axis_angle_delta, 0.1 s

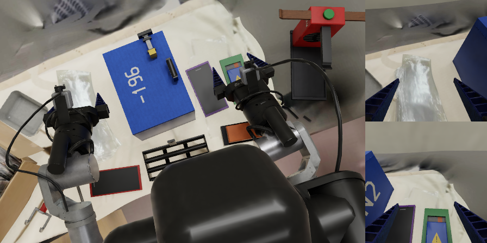R 404 -221 105, 93 11 -36, 11 -99 -1, 103. L 438 213 87, 79 -12 -60, -14 -99 2, 103. Camera 125 9 1110, 16 -5 -99, -30 -95 0

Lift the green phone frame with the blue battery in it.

right position: -3.2 -0.7 -0.4; rotation: -0.19 0.92 -0.33 6.3; gripper: 9.5
